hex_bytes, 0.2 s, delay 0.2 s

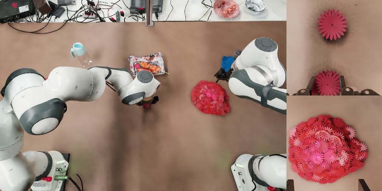R 395 865 381, 0 100 0, 79 0 -61, 87. L -4 1052 345, 2 100 -4, 99 -1 13, 34. Camera 1070, -2 93 36, 100 2 0

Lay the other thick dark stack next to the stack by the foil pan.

80080080080080080000080480080280881B805FFF
